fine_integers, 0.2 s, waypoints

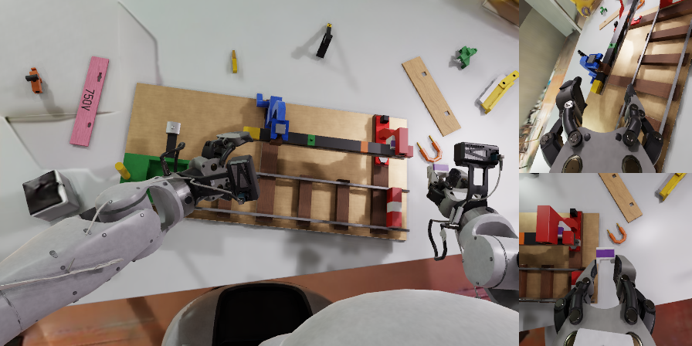R 330 -278 103, 70 -7 -71, -10 -100 1, 30. L 364 107 126, 52 -78 -35, -79 -29 -54, 71. Camera 155 195 868, 23 -14 -96, -3 -99 14
32951,-27759,10275,28592,-1333,11836,2975,36397,10739,12626,16840,-17318,16540,7113

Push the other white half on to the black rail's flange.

31130,-22985,10066,28716,-1717,11725,0,36383,10731,12617,16858,-17307,16529,7102
